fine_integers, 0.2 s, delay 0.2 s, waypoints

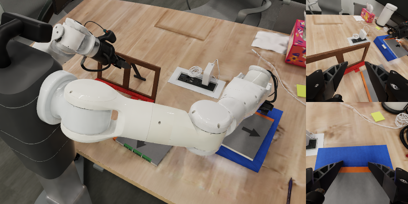R 534 -522 94, 48 -5 -88, -12 -99 0, 68. L 402 -34 219, 54 -45 -71, -43 -87 23, 47. Camera -346 -552 1009, 59 31 -74, 47 -88 0
53367,-52193,9413,30143,-1859,7686,6807,40168,-3408,21879,25617,-4769,9300,4683

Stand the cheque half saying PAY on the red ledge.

49955,-52018,9306,30163,-1813,7503,6838,40417,-8770,25659,25225,-4049,9212,4848
